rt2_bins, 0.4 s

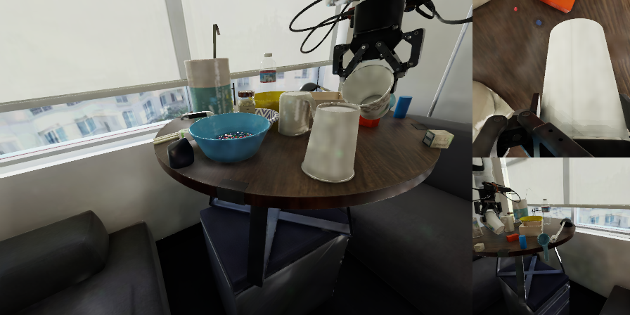R 391 17 107, -9 -6 -99, -98 -16 10, 80. Camera 193 490 196, 75 -47 -47, -56 -82 -7

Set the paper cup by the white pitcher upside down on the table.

0 120 142 115 75 113 118 139
